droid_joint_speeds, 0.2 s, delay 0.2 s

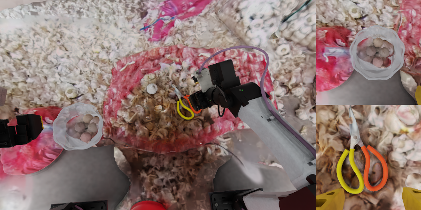R joints 14 98 76 -43 -4 -9, 391 -187 181, 40 17 -90, 41 -91 1, 57. L joints 13 76 98 -83 6 12, 275 348 363, 50 0 -87, 0 -100 0, 94. Camera 143 -4 789, 34 -2 -94, -7 -100 0

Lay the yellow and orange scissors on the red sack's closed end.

[0.09, 0.24, 0.06, 0.15, 0.00, -0.03, 0.48, 0.00, 0.00, 0.00, 0.00, 0.00, 0.00, 0.00]
